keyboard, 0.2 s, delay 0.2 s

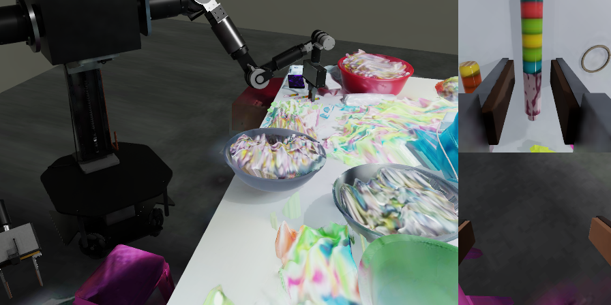R -558 975 890, 41 67 -62, -84 2 -54, 74. L 384 903 1975, 0 100 0, 31 0 -95, 22. Base. Camera 917, 0 52 85, 100 0 0

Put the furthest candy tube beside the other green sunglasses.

L> r10
